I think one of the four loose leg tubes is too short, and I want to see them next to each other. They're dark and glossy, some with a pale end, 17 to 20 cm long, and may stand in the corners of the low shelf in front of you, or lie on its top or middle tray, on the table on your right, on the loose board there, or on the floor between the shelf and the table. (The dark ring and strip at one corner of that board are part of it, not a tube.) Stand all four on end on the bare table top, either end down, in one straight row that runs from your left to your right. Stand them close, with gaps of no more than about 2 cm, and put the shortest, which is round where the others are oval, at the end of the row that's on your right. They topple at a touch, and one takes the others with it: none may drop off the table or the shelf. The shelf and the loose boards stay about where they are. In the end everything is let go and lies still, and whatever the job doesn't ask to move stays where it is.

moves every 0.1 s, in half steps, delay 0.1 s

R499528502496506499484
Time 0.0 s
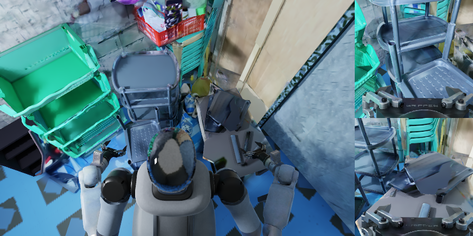C562 R610790366467559573592504539104e594746230 L419787369522558579596503471104e428749223

R498556506491510497484
R494570506488514498474
R492570510489516496482
R491556508491512497489e499502502
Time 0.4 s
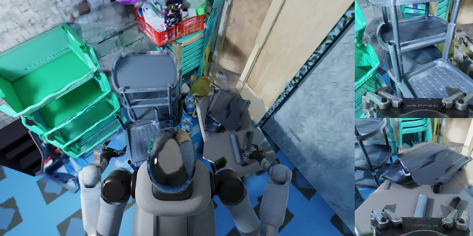C562 R611801367474565572595503531081e593748231 L419787369522558579596503471104e428749223

R492554512491510497486e509500505
R496566511489512496489
R494572513489512496492
R495544509492508497500
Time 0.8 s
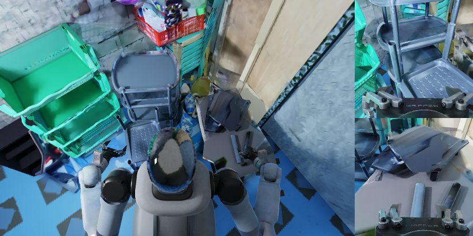C562 R610813369483571568598502522065e592750232 L419787369522558579596503471104e428749223

R494534511494506498500e511504510
R498538512494508498500e516502514
R494540511494506498500
R497534509494506498500
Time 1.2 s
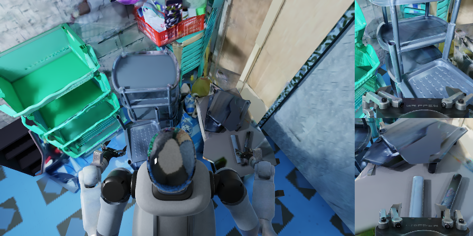C562 R609821371488574566599501516064e593752235 L419787369522558579596503471104e428749223

R499518508
R499514508e519492506
R500516506e525488507
R499518504496500499500
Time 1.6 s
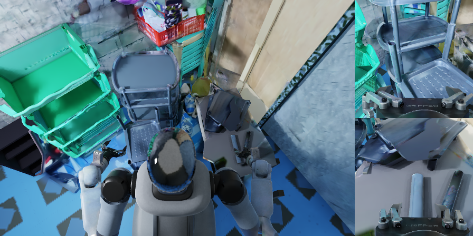C562 R609825373490575565599501514064e595753237 L419787369522558579596503471104e428749223

R499514504
R499510508
R501510504e521486505
R501510504e528482505
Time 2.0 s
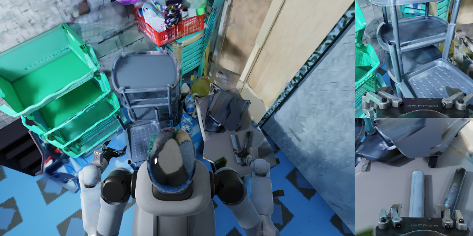C562 R609828374490576564599501514064e597753238 L419787369522558579596503471104e428749223

R501512503499500497500
R499510502
Re508496503
Re508494501
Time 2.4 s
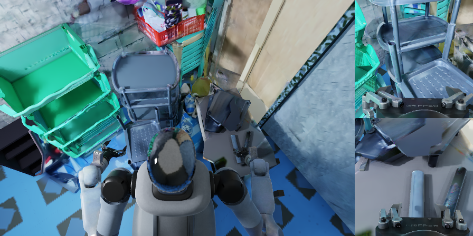C562 R609830375491576564599500513064e600751239 L419787369522558579596503471104e428749223

hold
hold
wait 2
R496510507500502500494
R492522512498506499494
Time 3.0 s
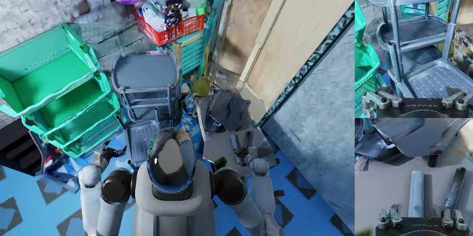C562 R609830375491577564599500513063e601751240 L419787369522558579596503471104e428749223

R492528516498506499491
R494530519500504500494e518504521
R498530518500502500492e528496522
R499530516500498500494
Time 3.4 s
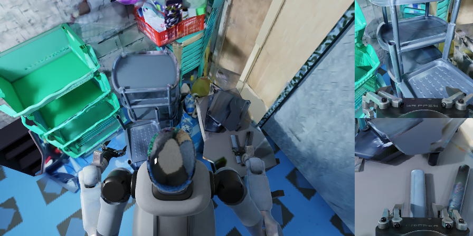C562 R608835378494577564600500510054e601753243 L419787369522558579596503471104e428749223

R499518510500500500490
R501508504500500500492
R499502502500500500468e523484506
R500500500500500500471e529478508
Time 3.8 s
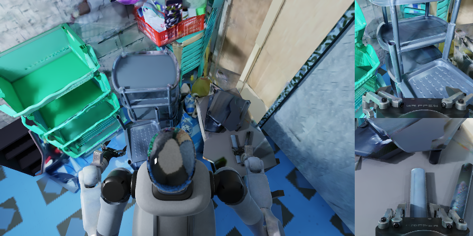C562 R607838380494577564600500510041e604753245 L419787369522558579596503471104e428749223

R501502498498498499480
R498502499498500499484
R498502499500500500484
R501500498500500500484
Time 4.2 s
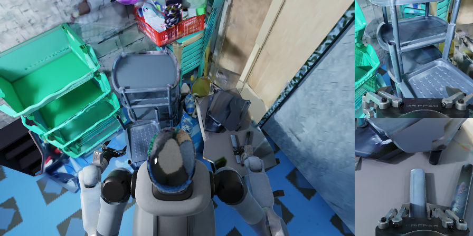C562 R607838380494577564599500510032e606751246 L419787369522558579596503471104e428749223

hold
hold
hold
hold
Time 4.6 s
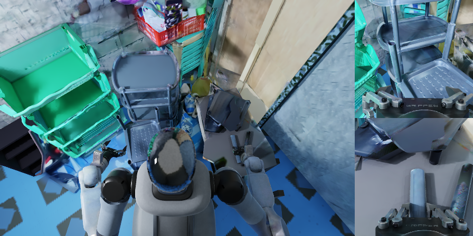C562 R607838380493577564599500510032e607751246 L419787369522558579596503471104e428749223

hold
R500482494
R500462487
R503446480504494493490
R503444473506488487490e530430468
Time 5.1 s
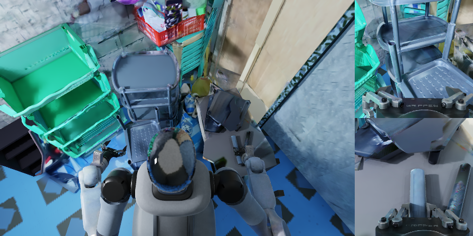C562 R608834378494577563599499510033e607747243 L419787369522558579596503471104e428749223

R502452456508480482490e533410460
R506454445510476476490
R508470427510470470490
R509478423512466464490
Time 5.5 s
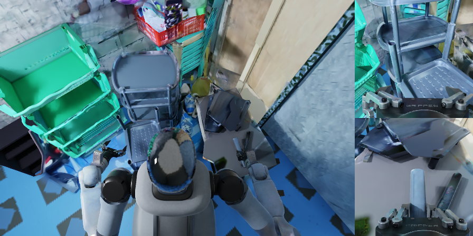C562 R610825368497573568595482524033e611731235 L419787369522558579596503471104e428749223

R510488415512464464490
R512488415513464462490
R515488419513466462490
R513490420513466462490
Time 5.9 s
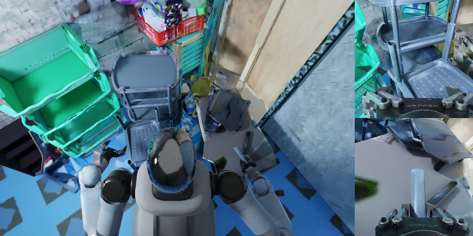C562 R612821353497567574577454544033e608715226 L419787369522558579596503471104e428749223

R506492445509466461490
R496496467505468460490
R476494513504468459490
R461498540501470460490
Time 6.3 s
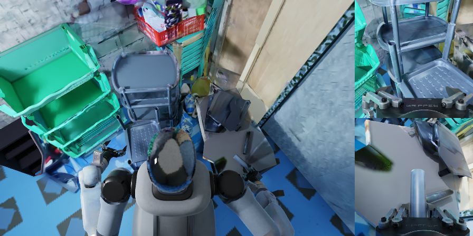C562 R613821343499564577547432557033e607708223 L419787369522558579596503471104e428749223

R446494583500470458490e534542535
R437498605496472456490e550558557
R427494621496470456490
R424494622496470456490
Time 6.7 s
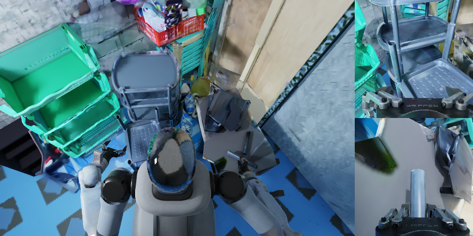C562 R604822358505566575511425566032e614715232 L419787369522558579596503471104e428749223

R432494606494470456490
R439490591494472456490
R452488566492472457490e528554592
R460486548490472456490e509554566
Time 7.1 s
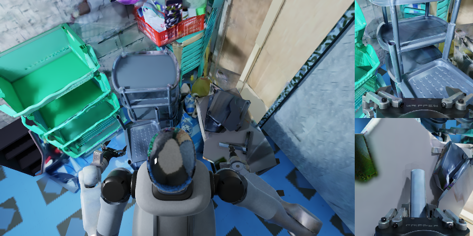C562 R593822377513568572472433568032e628725256 L419787369522558579596503471104e428749223

R475482523488476456490
R483476507488476456490
R487476495486476455490e498526525
R487478489486476455490e486538510
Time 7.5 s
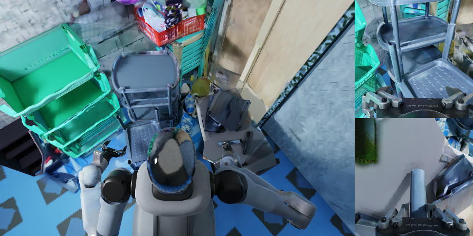C562 R590819380523569569440455566032e630731268 L419787369522558579596503471104e428749223

R489480490487478458490
R492480493487478458490
R496490501488480462490
R499498508490484469490
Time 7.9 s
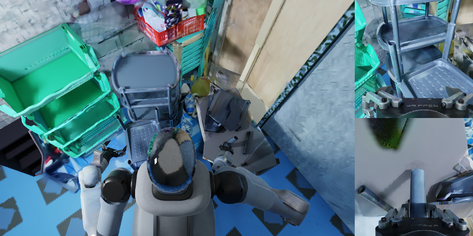C562 R589815378534566566420484558032e629737271 L419787369522558579596503471104e428749223

R509506516493490478490
R514512522497492484490
R518516527499496491490
R518522527e485524499
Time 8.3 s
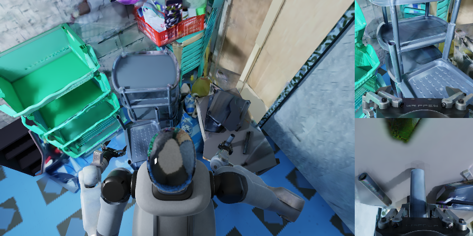C562 R591817381539564566414498551032e627742274 L419787369522558579596503471104e428749223

R512510519e489518496
R508502507
hold
hold
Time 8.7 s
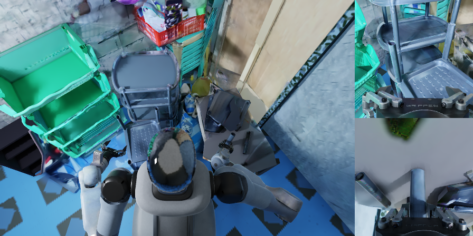C562 R592819383539564566414499551032e626744273 L419787369522558579596503471104e428749223

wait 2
R499500504499500497490
R499502504
R499506502
R502506501
R500506500
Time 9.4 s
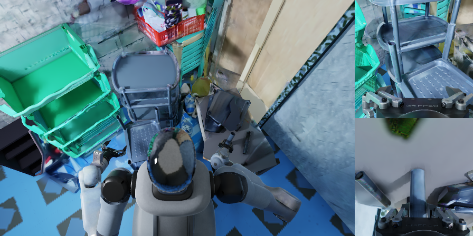C562 R592820384540564566414500551032e625745274 L419787369522558579596503471104e428749223

R498506499
R500500500
hold
hold
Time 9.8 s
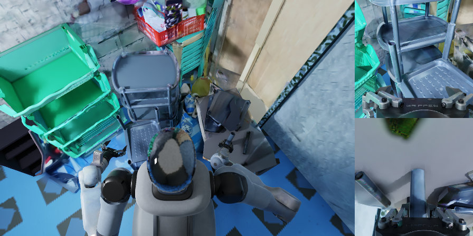C562 R593820384540564566414500551032e625745274 L419787369522558579596503471104e428749223

hold
R500500500500500500518
R500500500500500500518
R500500500500500500515
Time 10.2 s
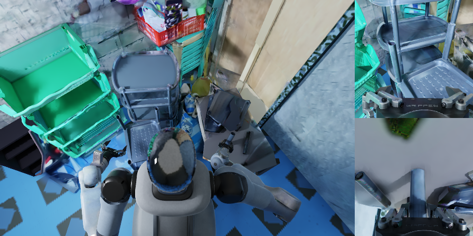C562 R593820384540564566414500551039e625745274 L419787369522558579596503471104e428749223

R500500500500500500505
hold
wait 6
R493494489
R485488476
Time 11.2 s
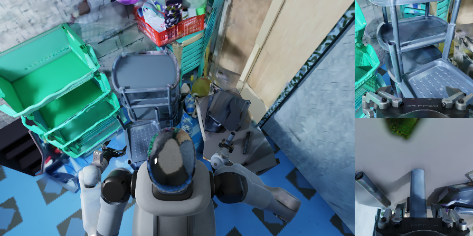C562 R592820384540564566414500551049e625745274 L419787369522558579596503471104e428749223

R485484463501502503500
R487482458502506505500
R498478451503512510505e502478463
R506478445504514514505e506468458
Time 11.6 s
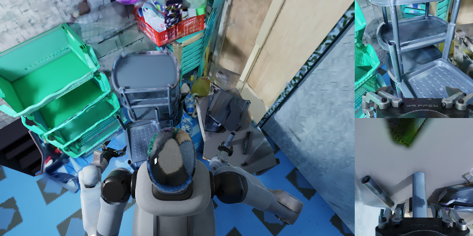C562 R590817377540564565416497554049e626742271 L419787369522558579596503471104e428749223

R524486447502516513508
R535496453498514512506
R553504474494504511507
R566508491491496508505
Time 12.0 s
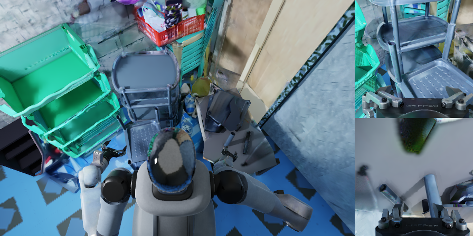C562 R595815367539569561422489562057e630732266 L419787369522558579596503471104e428749223

R552502503494496500500e527430520
R549508512491490497500e522434529
R555516519485482499500
R567510527487480495500
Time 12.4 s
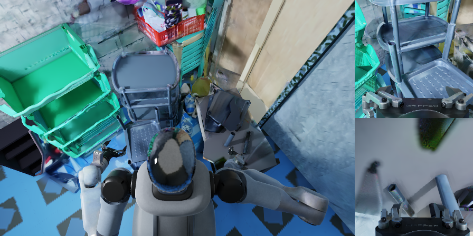C562 R605817368534574558419491558061e636715271 L419787369522558579596503471104e428749223

R562516530489478496500
R564522530488476498500
R569518532489480496500
R560516529492486497500
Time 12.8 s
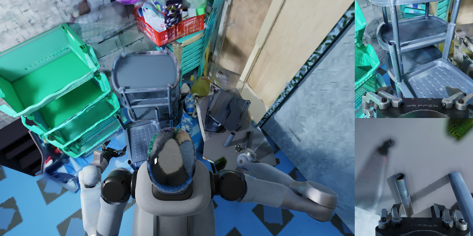C562 R616821375524579557409497542061e638704274 L419787369522558579596503471104e428749223

R544516526494490498500
R536516519494492498500
R528510518496492499500
R520506509
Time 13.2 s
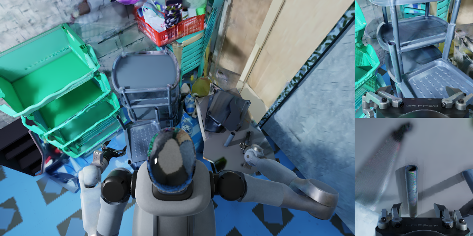C562 R623824379520581555406499535061e639703276 L419787369522558579596503471104e428749223

R512508508
R508510509498498499500
R508510509
R511510506
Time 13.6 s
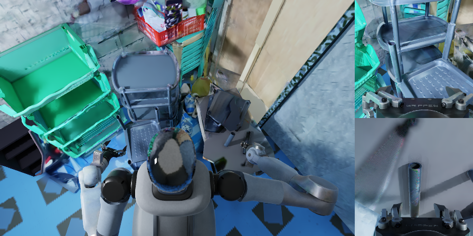C562 R625825381519581555406500533061e639702279 L419787369522558579596503471104e428749223

R509508505
R509508505500498500500
R506508506
R507506504
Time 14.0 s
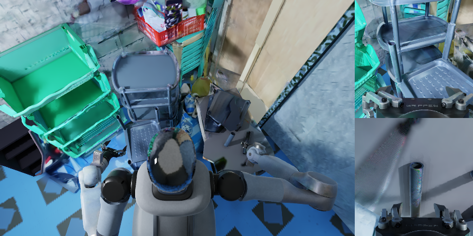C562 R626827382518582555405500532061e640701282 L419787369522558579596503471104e428749223

R503502503
R504502501
hold
hold
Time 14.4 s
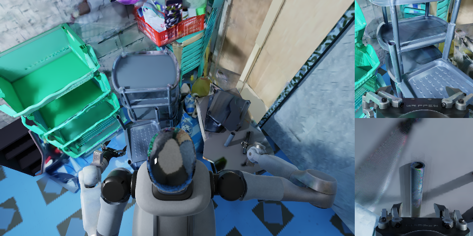C562 R626828382518582555405500532061e640700286 L419787369522558579596503471104e428749223

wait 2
R502514505499500497492
R506528508499500497492
R509534511499498497488
R513538506496500499492
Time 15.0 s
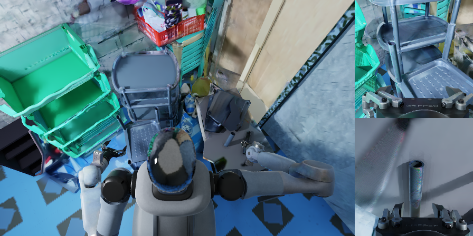C562 R627831385519581555405500532054e640697296 L419787369522558579596503471104e428749223

R511538510496500499490
R511536512499500497494
R506522506501500498490
R504510499500500500493
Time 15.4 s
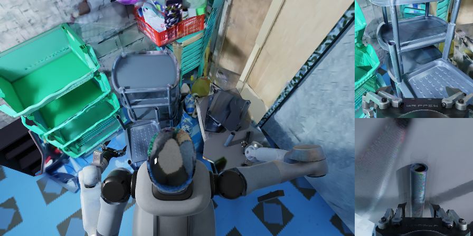C562 R628837387519582554405501533043e638695311 L419787369522558579596503471104e428749223

R503502499500500500471
R502500501500500500474
R501502498500500500482
R501502498500500500488
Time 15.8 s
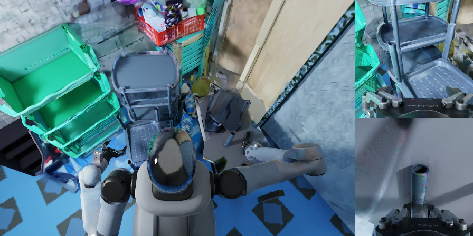C562 R629838387519582554405501533026e638695312 L419787369522558579596503471104e428749223

R501500498500500500488
R501500498498500499488
R500482494
R499462491
R492452493499506508490
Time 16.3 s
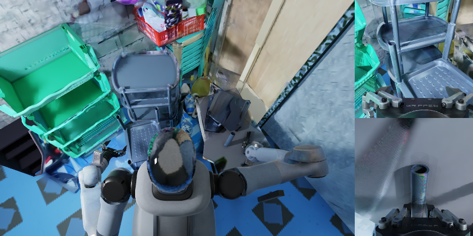C562 R629836386520582553405502532026e638695308 L419787369522558579596503471104e428749223

R485452499497512514490
R483454507495518521490
R476456513493522525490
R476464515492530531490
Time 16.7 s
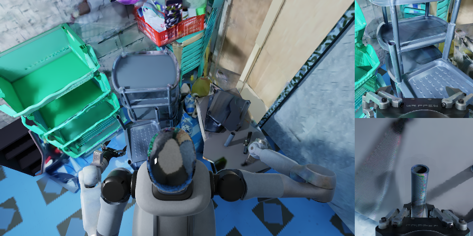C562 R627828384515587547409493542026e640699289 L419787369522558579596503471104e428749223

R471474509488532536490
R477478500484532539490
R481478494484532539490
R483476488484532539490
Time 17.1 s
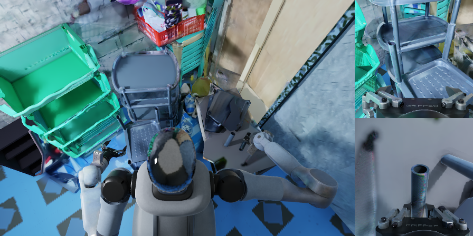C562 R620824383499593536426476563026e640702284 L419787369522558579596503471104e428749223

R482476483484532539490
R484476484486534540490
R484478484486534540490
R489482490484534539490e500498500
